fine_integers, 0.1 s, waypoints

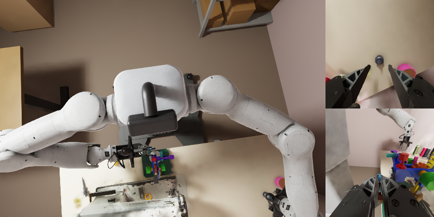R 155 -47 114, 2 96 -27, 100 0 8, 7. L 479 509 62, 10 10 -99, -82 58 -2, 52. Camera 113 18 1047, -16 2 -99, 14 99 0
15499,-4708,11377,-13783,-14599,-11337,732,47950,50948,6214,-13820,26687,697,5165

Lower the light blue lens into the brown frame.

15551,-4738,11412,-13748,-14589,-11369,0,47869,51042,5377,-13789,26755,768,5166
